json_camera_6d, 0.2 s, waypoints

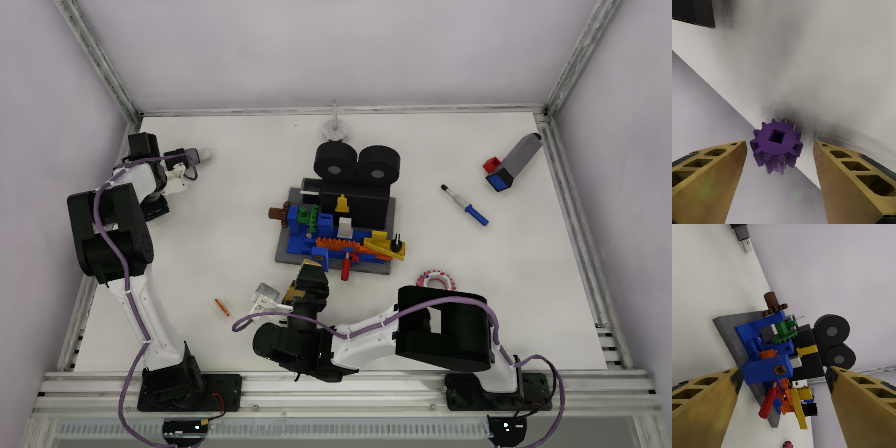R -68 102 923, -5 -80 60, 36 -57 -74, 79. L -473 -62 1120, -47 17 87, 45 89 7, 65. Camera 966, -2 -49 -87
{"right": {"position": [-0.068, 0.102, 0.923], "rotation": [-0.932, -0.180, -0.314, 0.359, -0.570, -0.739], "gripper": 0.079}, "left": {"position": [-0.473, -0.062, 1.120], "rotation": [0.756, -0.428, 0.495, 0.455, 0.888, 0.073], "gripper": 0.065}}

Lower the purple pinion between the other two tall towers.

{"right": {"position": [-0.069, 0.102, 0.922], "rotation": [-0.931, -0.182, -0.317, 0.362, -0.568, -0.739], "gripper": 0.080}, "left": {"position": [-0.472, -0.064, 1.125], "rotation": [0.778, -0.412, 0.475, 0.443, 0.895, 0.051], "gripper": 0.022}}
